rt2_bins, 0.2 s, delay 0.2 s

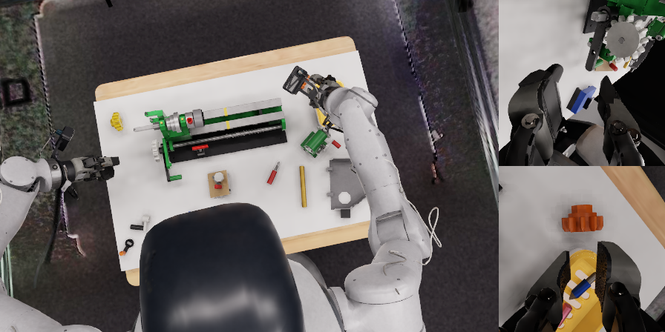R 528 -312 69, 56 17 -81, 67 -68 32, 22. L 414 264 109, 10 -76 -64, 24 -61 76, 28. Camera 155 -49 1361, 14 -3 -99, -20 -98 0

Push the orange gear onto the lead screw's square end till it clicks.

0 128 128 128 128 130 131 129 128 128 128 128 128 128 195
